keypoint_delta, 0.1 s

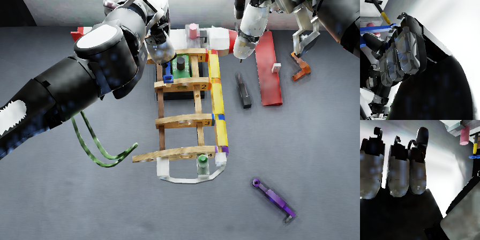R 113 568 456, -60 79 -14, -8 -23 -97, 87, tips 34 129 71, 36 17 81, 25 72 4, 40 72 -9, 54 69 -26. L -23 561 412, 71 70 6, -7 -1 100, 14, tips 31 -88 67, 31 -50 67, 17 -69 6, 31 -69 -8, 46 -70 -20. Camera 745, 0 90 44, 100 0 0

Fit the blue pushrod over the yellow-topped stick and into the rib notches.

R500500500500501506499499495t500499500i500501500 L499504501501501483499501511t500500500
